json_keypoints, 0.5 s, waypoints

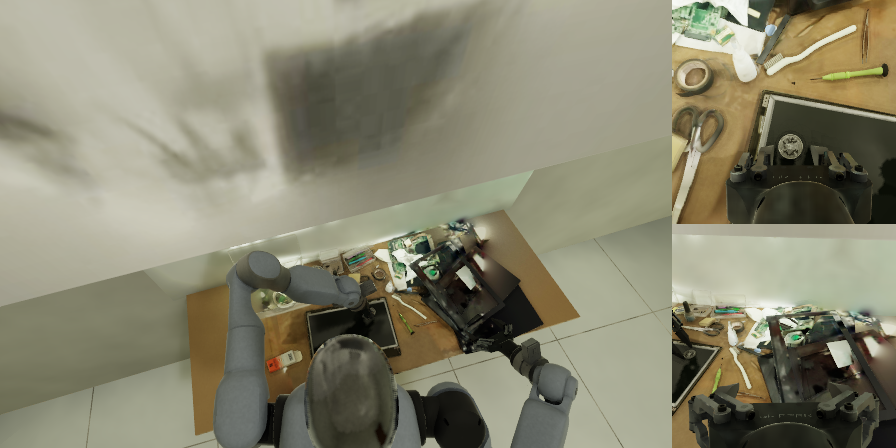R 310 -454 197, 76 32 -57, 39 -92 0, 102. L 434 -114 26, 12 -36 -93, -94 -35 1, 46. Camera -92 13 1389, 57 0 -82, -3 -100 -2
{"right": {"points": [218.8, -492.8, 265.1, 286.2, -398.3, 197.2, 333.4, -510.6, 197.0]}, "left": {"points": [418.7, -71.2, 137.5, 402.7, -125.4, 26.6, 464.6, -102.7, 26.2]}}

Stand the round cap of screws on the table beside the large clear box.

{"left": {"points": [419.9, -72.9, 130.6, 404.5, -126.9, 19.6, 466.2, -104.3, 19.4]}}
